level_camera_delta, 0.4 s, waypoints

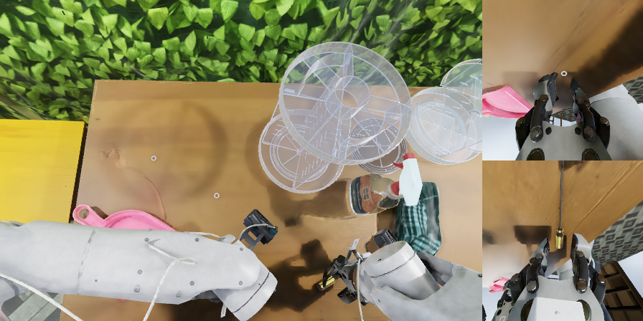R 277 681 -75, 1 100 -8, 52 -7 -85, 42. L 23 684 -45, 0 100 0, 72 0 -70, 22. Camera 720, 7 96 29, 100 -7 0

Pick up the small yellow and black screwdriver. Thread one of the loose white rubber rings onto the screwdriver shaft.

R501525500501499499499 L500527500500500500499
